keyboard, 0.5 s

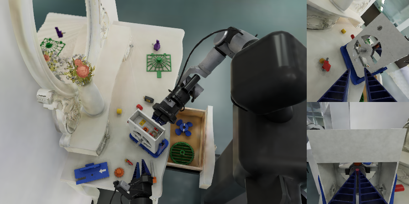R -14 1002 436, -64 -3 -77, -77 -4 64, 7. L -56 1034 293, -10 14 99, 67 -73 17, 31. Camera 1124, 0 87 49, 100 0 0

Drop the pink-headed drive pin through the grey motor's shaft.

R> f9 x7
